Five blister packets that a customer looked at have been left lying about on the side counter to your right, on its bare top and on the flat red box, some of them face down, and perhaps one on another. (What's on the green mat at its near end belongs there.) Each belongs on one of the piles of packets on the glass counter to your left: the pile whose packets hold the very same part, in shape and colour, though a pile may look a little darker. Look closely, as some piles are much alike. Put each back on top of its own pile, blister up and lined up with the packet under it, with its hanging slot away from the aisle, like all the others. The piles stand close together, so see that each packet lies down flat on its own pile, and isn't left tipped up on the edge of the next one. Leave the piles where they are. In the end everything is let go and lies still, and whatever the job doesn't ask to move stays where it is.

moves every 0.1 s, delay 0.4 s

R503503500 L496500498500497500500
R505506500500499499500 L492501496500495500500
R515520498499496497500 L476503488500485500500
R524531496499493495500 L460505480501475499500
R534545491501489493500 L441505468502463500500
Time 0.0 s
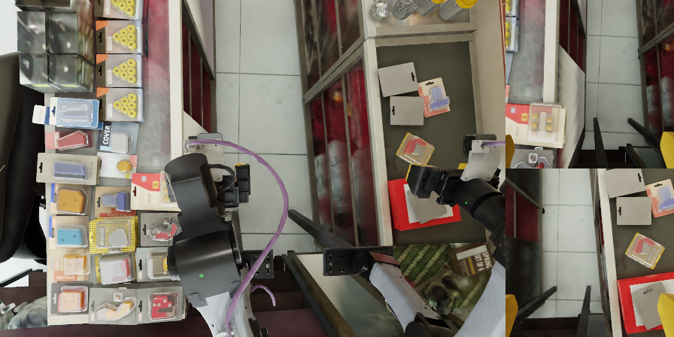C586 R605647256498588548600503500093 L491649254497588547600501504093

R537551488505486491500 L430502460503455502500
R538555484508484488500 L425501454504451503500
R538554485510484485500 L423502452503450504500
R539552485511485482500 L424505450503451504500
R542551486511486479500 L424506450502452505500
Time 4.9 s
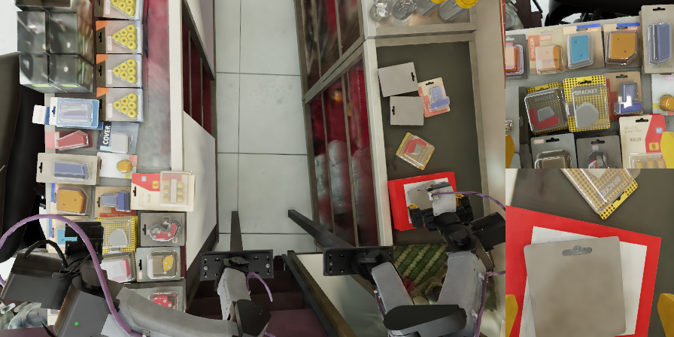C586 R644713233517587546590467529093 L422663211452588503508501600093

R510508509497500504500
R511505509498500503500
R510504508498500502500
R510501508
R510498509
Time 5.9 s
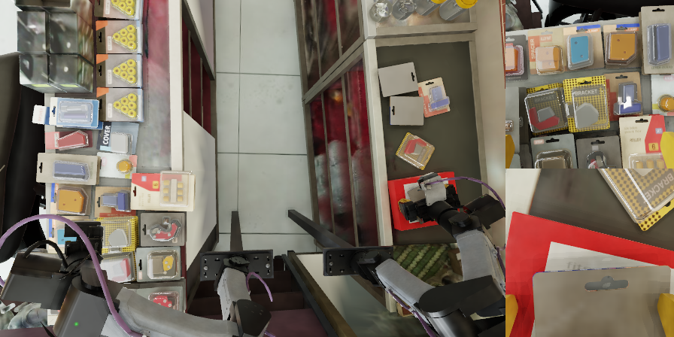C586 R642724236501593537592484536093 L422663211452588503508501600093

R505496505
R504496504
R504496504
R504496504
R503497503
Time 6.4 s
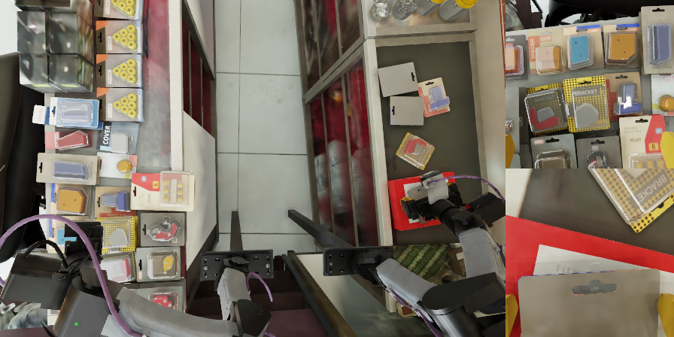C586 R644724237502593538592484536093 L422663211452588503508501600093

hold
hold
R499501498
hold
hold
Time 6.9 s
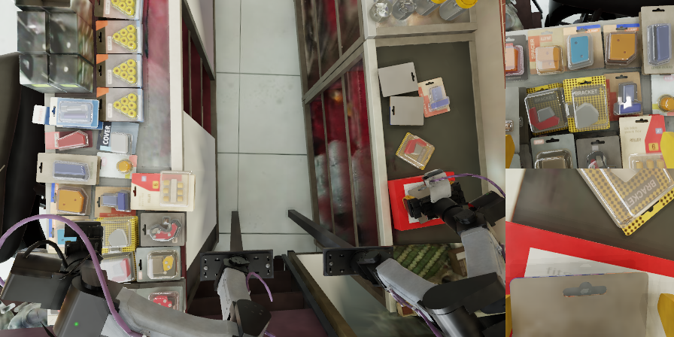C586 R645722239503592538591482537093 L422663211452588503508501600093

hold
R501501500499502501500
R501502500499503502500
R501503500499503503500
R501503500499503503500
R501504500498503503500
R500504499498503503500
R500505499498503503500
R499505498498503503500
R499506498498503503500
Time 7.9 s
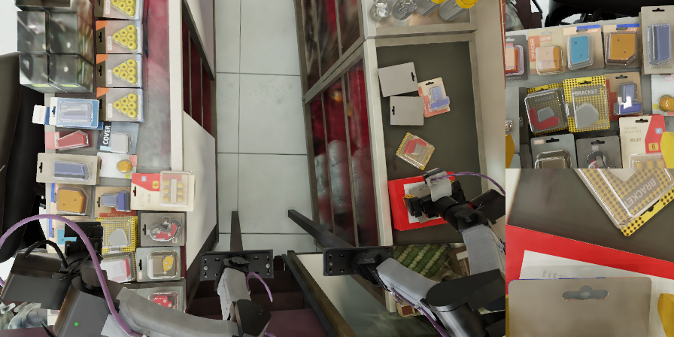C586 R646723239502593538592483536093 L422663211452588503508501600093

R499506498498503503500
R499505499498502503500
R500504499498502502500
R500502499
R499502498
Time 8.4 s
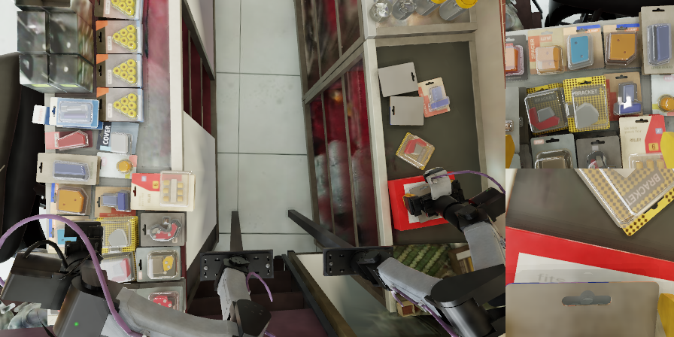C586 R646725240500593536593487535093 L422663211452588503508501600093

R498502498
R498502498
R498502498
R499502497
R499502497
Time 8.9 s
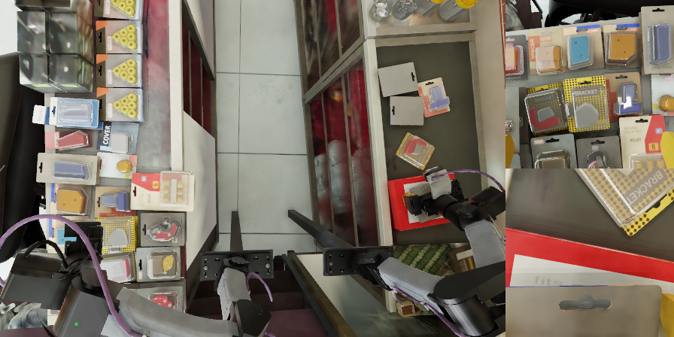C586 R647726240499593536593488534093 L422663211452588503508501600093

R498502497
R499501498
R499501498
R499501498
R499502497
R499502497
R499501497
R499501498
R499501498
R499501497
R499501497
R499501497
R499501498
R499501498
R499501498
R499501497
R499501497
R499501497
R499501498499501501486
R499501498499501501486
R499501498499500501488
R499501498499500501489
R499501498499500501489
R500495499501500498490
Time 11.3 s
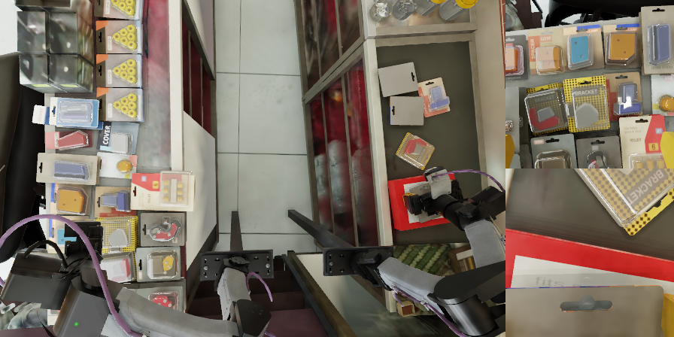C586 R646726240498593536594489533091 L422663211452588503508501600093

R502489500503500496490
R502481500505500494490
R501473500507500491490
R500468499508500489490
R496469496508500489490
R494479494506500492490
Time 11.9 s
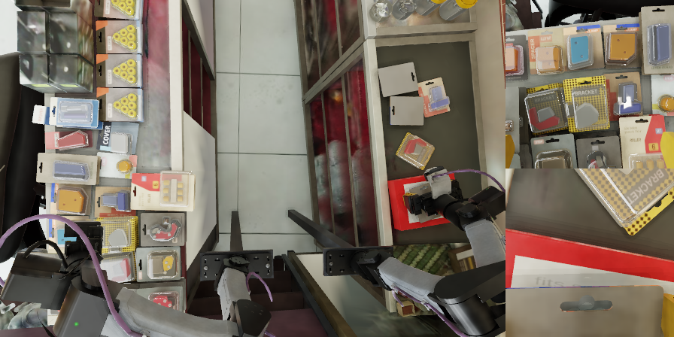C586 R647726240499593536594489533091 L422663211452588503508501600093

R494487494504500495490
R495495495502500497490
R496499495
R496499496
R497498497
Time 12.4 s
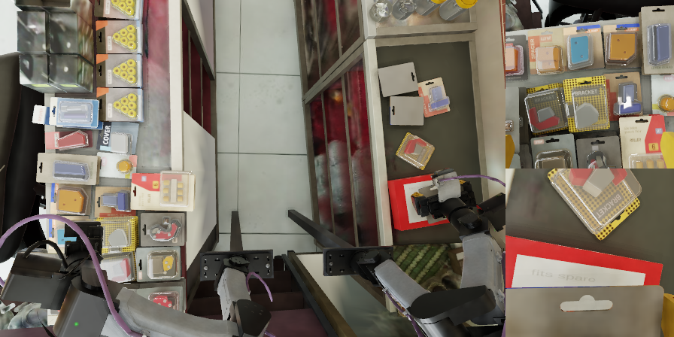C586 R648714241511589544591474532091 L422663211452588503508501600093

R497498497
R497498497
R497498497
R497498497
R497498496
R499498498
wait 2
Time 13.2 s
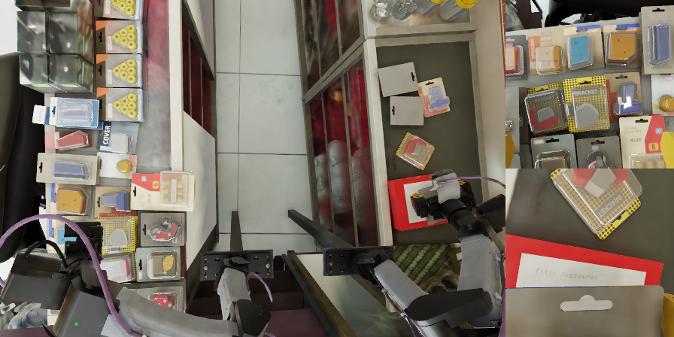C586 R647714240511589544591473532091 L422663211452588503508501600093

hold
R498499502501501500490 L503501502502500500500
R495497505502501501490 L506502505504501499500
R482492515505503506490 L519506516511502494500
R470486525508505510490 L532510526518504490500
R451481536511508519490 L552515540526506482490
R438478541513512528490 L568519550532507476490
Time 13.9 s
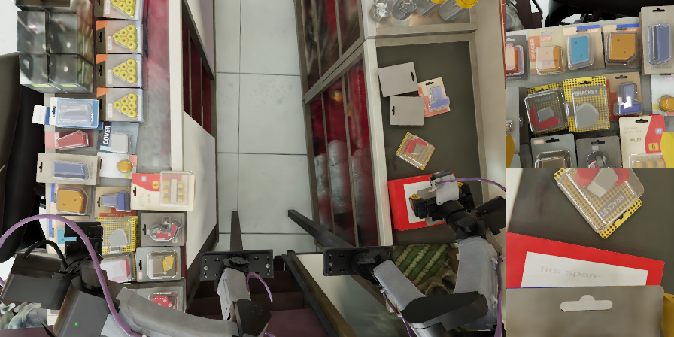C586 R646713240511589545591473531091 L422663211452588503508501600093

R427477542511515537490 L580520558535509468494
R422477541508517544490 L587521560535510463500
R419477538503519548490 L591517558534510457500
R419474537499520551490 L595514556533510454500
R419471537493520552490 L599507551531511450500
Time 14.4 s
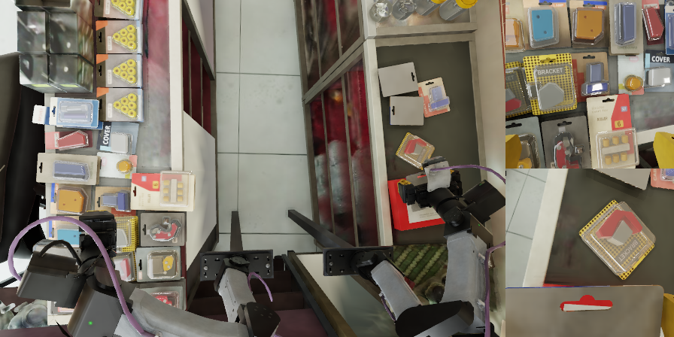C586 R631708252501585553595483525091 L433666220463590525510478597084

R420468539489519553490 L602502546529511448500
R418468538483518552490 L602495538527512445500
R416470534478516551490 L603490531525513443500
R413470528473513549490 L591485521522512447500
R412470524469511547490 L580481513519511452500
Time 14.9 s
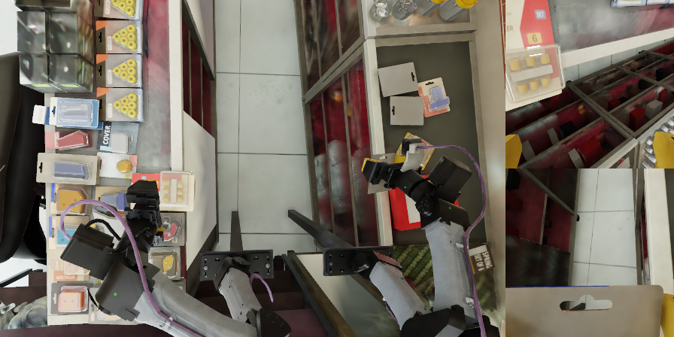C586 R600704263467577554593536506091 L461673240510581558502442581083

R411470517466508542490 L556479507515507464500
R410470511464505539490 L539480503512505473500
R410469502462501535490 L523482501509502482500
R411468495461498532490 L517487499506502487500
R414467486462494527490 L515490498504501489500
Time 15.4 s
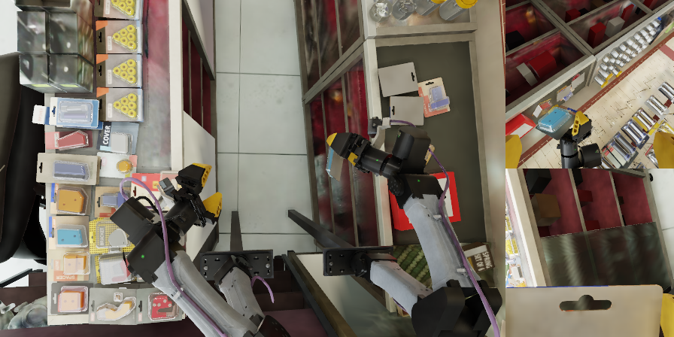C586 R567699271434565538559576473091 L493675248558548565476433571083

R416466480463491524490 L514492497503502491500
R428468477467490519490 L514493496503502491500
R439470477471490515490 L513494496503502491500
R459476485480492512490 L513494496502502492500
R473480493487494509490 L513494496502502492500
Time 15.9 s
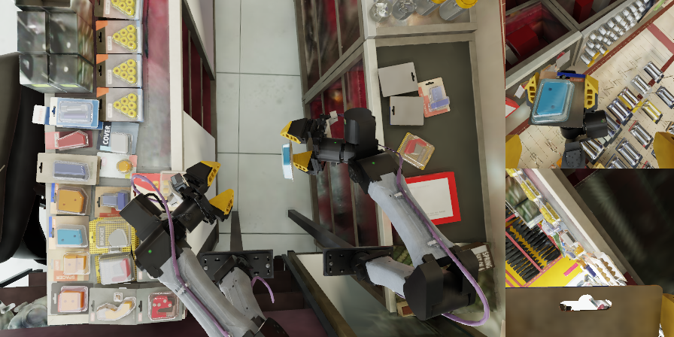C586 R532693268414549510533570437091 L498671250564537567469432567083

R485486500493496508490 L513494496502502492500
R490488504497497507490 L513494496502502492500
R491490504499497506490 L513494496502502492500
R492492504501497506490 L513494496502502492500
R492492504501497505490 L512495496502501493500
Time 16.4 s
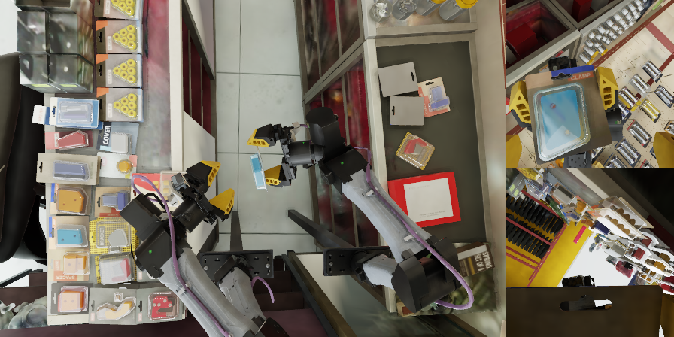C586 R514687260408538490531553421091 L498671250564536567469432566083

R492492503502496505490 L509496496501501494500
R492493503502496505490 L506497497500500496500
R492493503502496505490 L504498498499500496500
R492492503502496505490 L503499498499500497500
R493492503502496505490 L503499498499500497500
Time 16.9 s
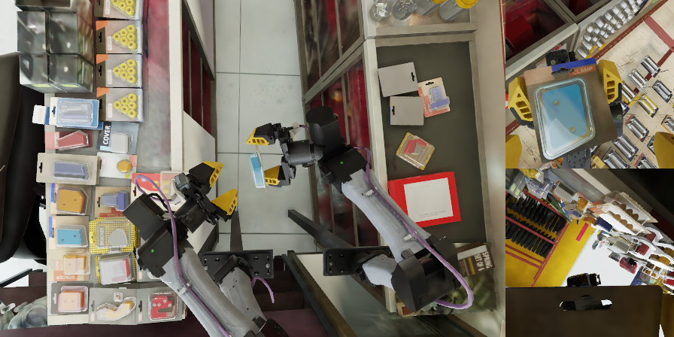C586 R514686260408537489529550419091 L500670249567532567467432565083

R493493503502496505490 L503500498498500497500
R492492503502496505490 L503500498498500497500
R492493503502496505490 L503500498498500497500
R493493503502496505490 L503500498498500497500
R493493503502496505490 L503500498498500497500
R493493503502496505490 L503500498498500497500
R493493503502496505490 L502500498
R493493503502496505490 L502500499
R493493503502497505490
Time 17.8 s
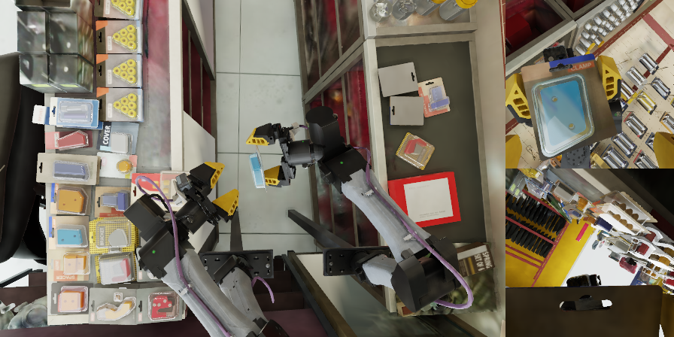C586 R514686260408537489530550419091 L500670249567531567466432565083

R495494502502498504490
R497496501502499503490
R498497501
R499498501
hold
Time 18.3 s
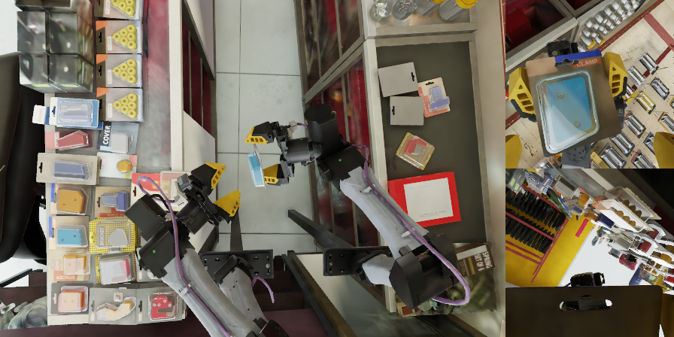C586 R513685261407534487530552420091 L501670249568531567465433566083

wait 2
L502501502500502500500
L504503504498504498500
L513508510496509496500
L518513516493514494500
L522513518493516494500
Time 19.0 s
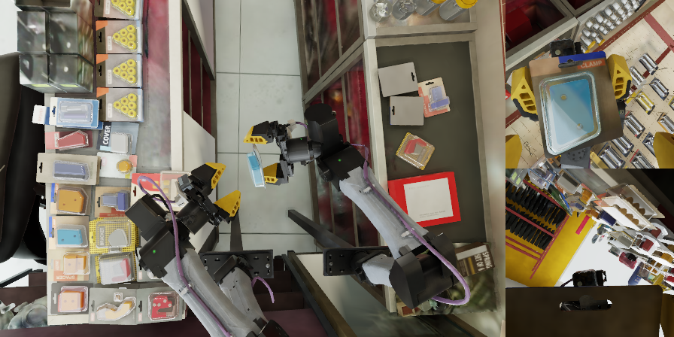C586 R512684261406533487530554421091 L501670249568531567465434566083

L520510519495515496500
L516503515498512499500
L512500513500510500500
L505499511501506501500
L501499509501503501500
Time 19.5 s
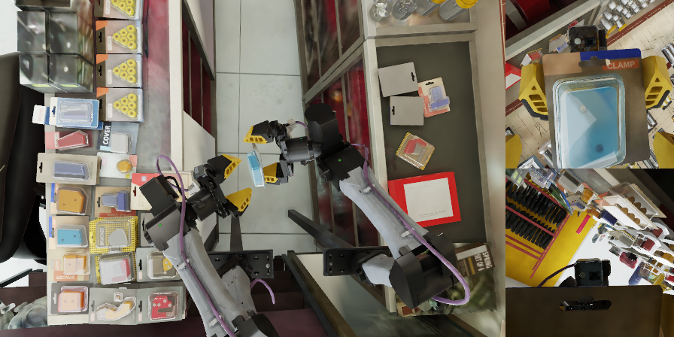C586 R512684261406532487529554421091 L510674251580530552472442577083

L498499507501501501460
L496499507501501501460
L496498507501500501465
R500501502 L497502504499501501477
R500501502 L497502504499501501477
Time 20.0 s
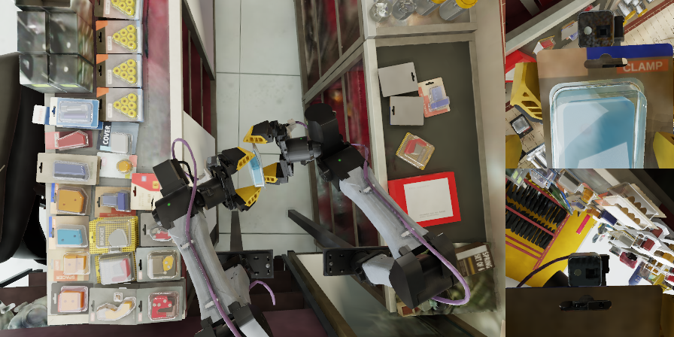C586 R512684261406532487529554421091 L515675253586530542480444581083

R500501502 L497502504499501501477
R500501502 L497502504
R500501502 L497502504
R500501502 L497502503
L498501503
L498501502
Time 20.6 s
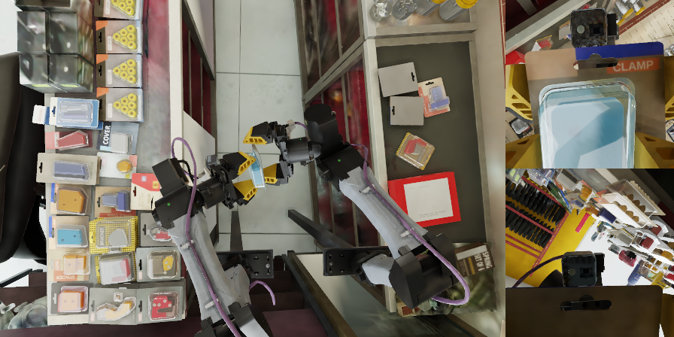C586 R512684260406532486530553421091 L515674254586529542480443580053

L498501502
L498501502
L498501502
L498501502
L498501502
L498501502
L498501501
L498501501
L498501501
L498501501
L498501501
L498501501
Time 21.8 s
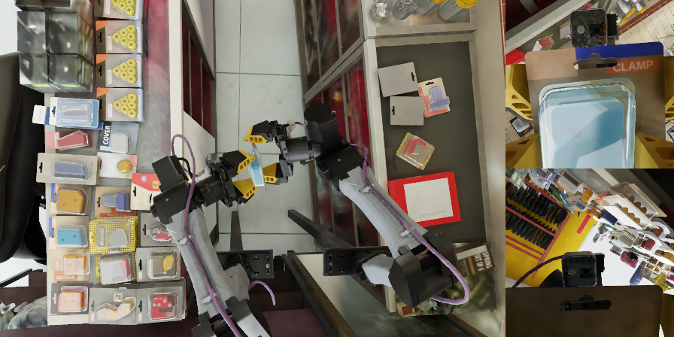C586 R512684261406532487529553420091 L515674255586529541481444580053

L498501501
hold
R500500499500499500514
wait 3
R500500499497500499500 L502498499
R500500499496500499500 L502498499
R503500500496501499500 L499498499501498498490
R504500501496502499500 L497498498501497498490
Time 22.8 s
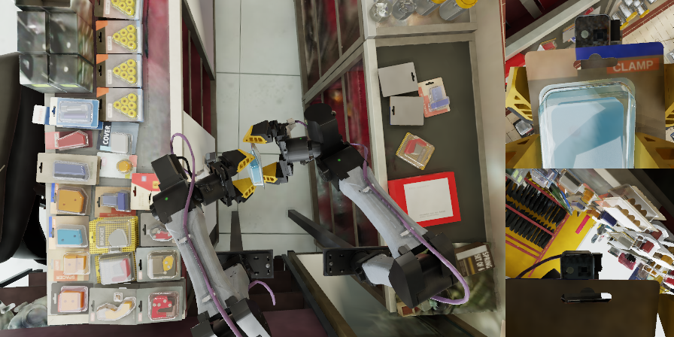C586 R512684261406532488530556422092 L515675255586532541483444581053

R514501506496505498500 L486499498501493500490
R522503511496508497500 L474500497502489502490
R538511520494516491500 L453502497502483508490
R551519528493523484500 L439503498503481514490
R565530531491531474500 L429503496503483525490
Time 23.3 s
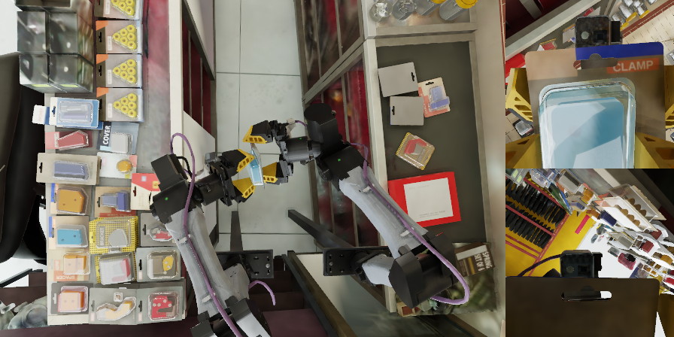C586 R512684261406533487530555422092 L514675255585532541482444581053

R572538532490535466500 L423501496504486533490
R583541528488537460500 L418501492502489540490
R591542525486538456500 L416502489500492543490
R599533521487538455500 L414501484497494545490
R603523519488538455500 L413499480494495546490
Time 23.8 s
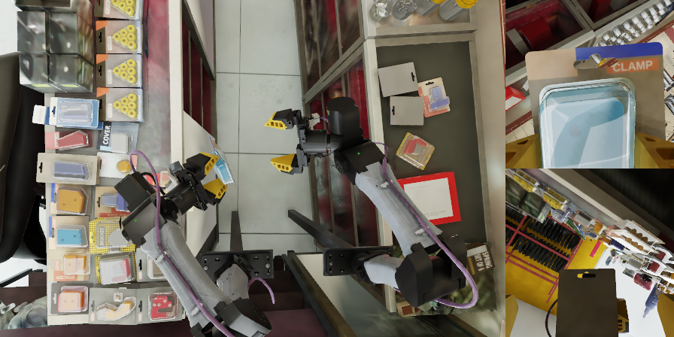C586 R526689271411545506519548414093 L492677256567543560471441575053

R607516513489538455500 L413498475491496546490
R610513507488538455500 L413496471489496545490
R612511500487538455500 L413497466485496543490
R614511496486537455500 L412498462483496541490
R615515490485536454500 L413501458480495538490
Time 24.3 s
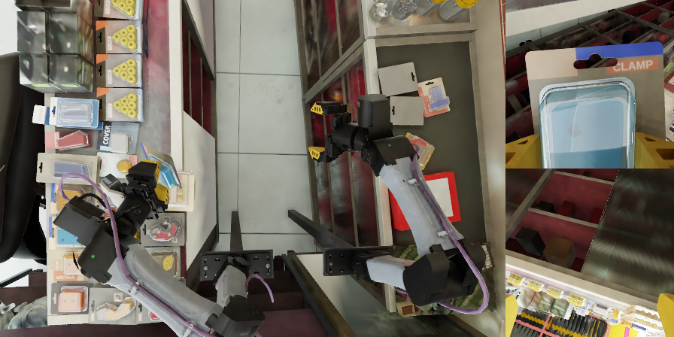C586 R558701281449582527499531405093 L459675252528568567493431572053

R615519485483534454500 L413504455477495536490
R614520479481531453500 L416511450475494531490
R613517477480528452500 L418515447474493528490
R606518474478524454500 L424525443473492522490
R598519471477520456500 L429531442473492518490
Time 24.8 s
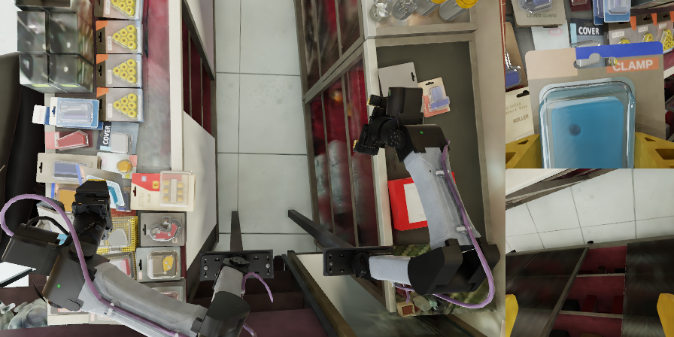C586 R590703284498596528477526406093 L430674241491581557513444582053

R578518470478515464500 L439538445474493513490
R561516472480511471500 L448542449476493510490
R540506477486508479500 L461538460481495507490
R527500482490506485500 L470533469485497505490
R519494484493505488500 L480521480489499504490
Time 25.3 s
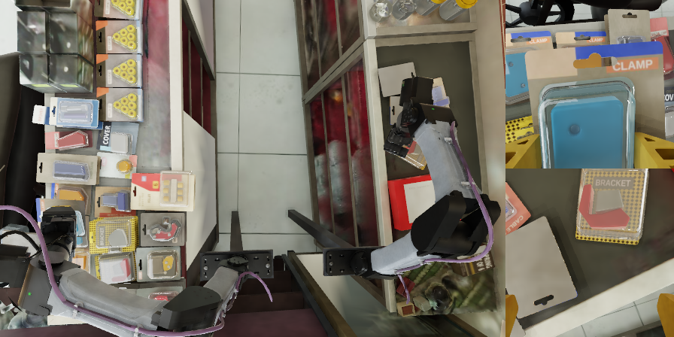C586 R629716279549587495460517410093 L401687221465590527513476596053

R515493486494504490500 L486513487492500503490
R514494485494504491500 L490505491495501504490
R513495484494504491500 L491501493496501505490
R513495484494504491500 L491499494497501505490
R513495485494504492500 L492500494497501504490
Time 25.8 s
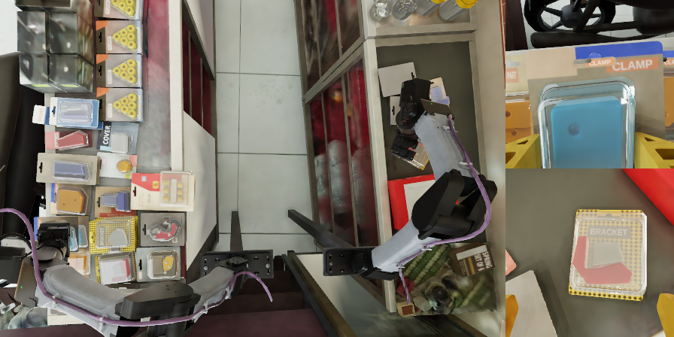C586 R638721276559579483458513410093 L391702210464593508507494600053

R513495485494504492500 L493500494497501504490
R512496485494504492500 L493500494497501504490
R512496484494504492500 L493500494497501504490
R512495485494504492500 L493500494497500503490
R512496485494504492500 L493500494497500503490
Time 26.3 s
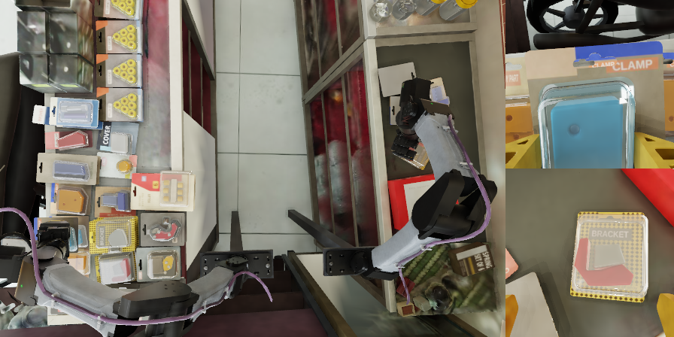C586 R638721276560578483458513410093 L390703210463593507507495600053

R512495485494504492500 L495501494497500503490
R512495485494504492500 L495501495497501503490
R512495485494504492500 L495501495498501503490
R512495485494504492500 L496501496498500502490
R512496484494504492500 L497502496
R511496486495504493500 L497502496
R509496490496503494500 L497502496
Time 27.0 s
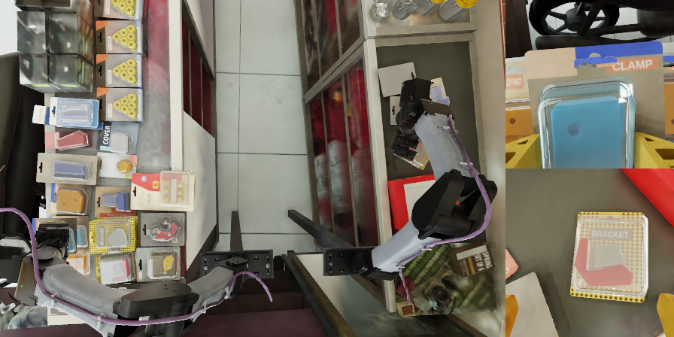C586 R638721276560578483458513410093 L390702210462592507508496600053

R506496492497502495500 L497502496
R506497494498501495500 L497502496
R505497494498501496500 L497502496
R505497494498501496500 L498502496
R505497494498501496500 L499502497
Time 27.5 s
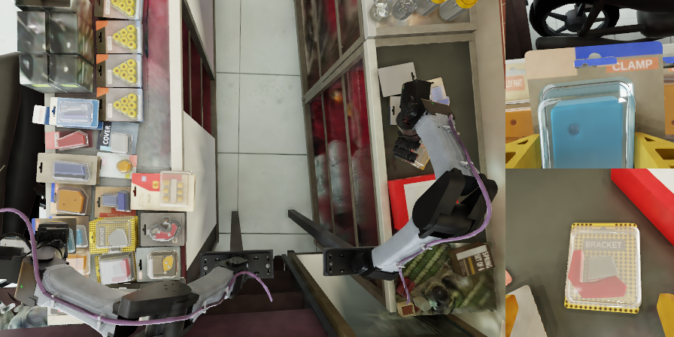C586 R640721274562576479456511411093 L389702210461592507508496600053

R505497494498501496500 L500503498
R505497494498501496500 L501503499
R505497494498501496500 L501503499
R504498495498501497500 L502503499
R503499495498501498500 L502503499
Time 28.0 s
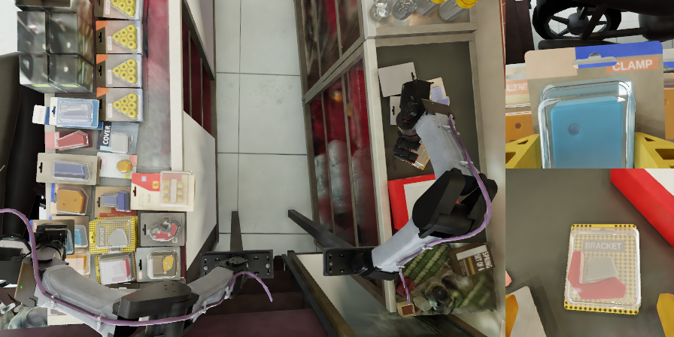C586 R640721274562575479456511411093 L388702209460591506507497600053

R502500496 L502503499
R501500497 L502503500
R500501497 L502503499
R500501498 L502503499
R500501498 L502503500
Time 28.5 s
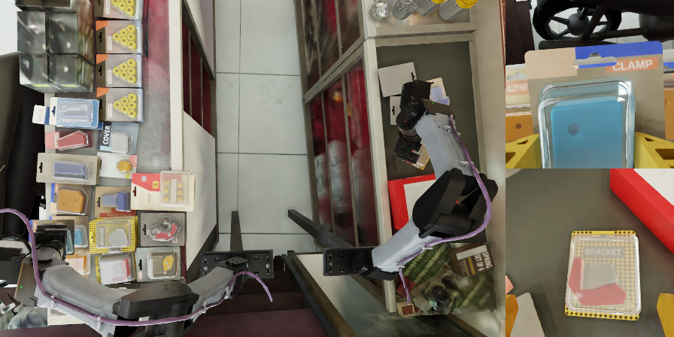C586 R641720273564573478455512411093 L388702209460591506507497600053

R502502498 L501504499
R504503498 L501506499
R511508492496502501500 L502514497499500496490
R516513488494503502500 L503522496498500494490
R519518485492504502500 L503527497498501493490
R518519485491503503500 L503525498499501493490
R512518491492501503500 L503518500499501495490
R507517495493499503500 L502514501499501496490
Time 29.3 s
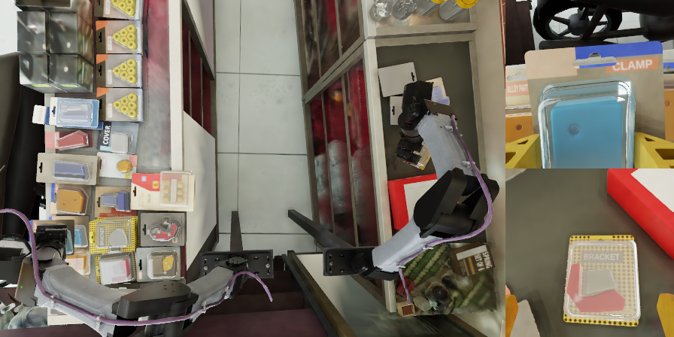C586 R643721272564573475453511412093 L388703208461592505507498600053

R503514499494498502500 L501508502
R502513500495498502500 L500505502
R501508501497498501500 L500502502
R501505501497498501500
R501502501498498501460 L500500502500501500514
